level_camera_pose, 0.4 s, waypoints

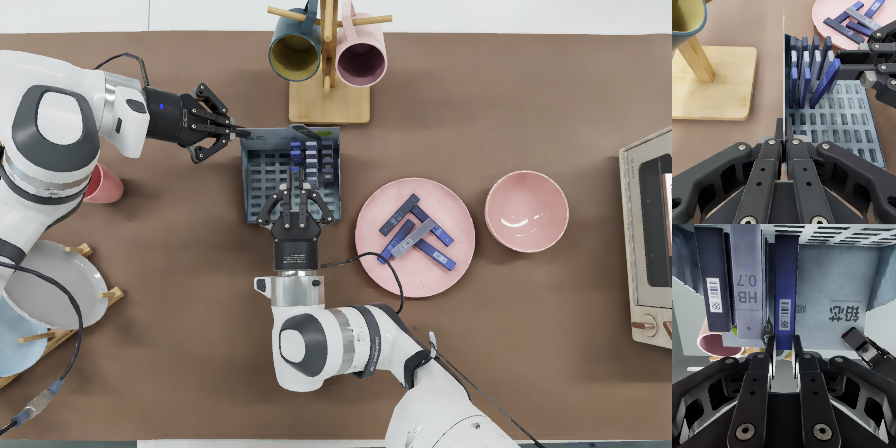R -69 739 172, -2 1 100, -100 3 -3, 18. L -159 724 242, 77 63 2, 2 0 -100, 3. Camera 854, 0 99 12, 100 0 0
R483685293498501600400503497018 L460681311577563502502500400003

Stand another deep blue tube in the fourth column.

R483685297498515599400502498031 L459682311576564500501499400000
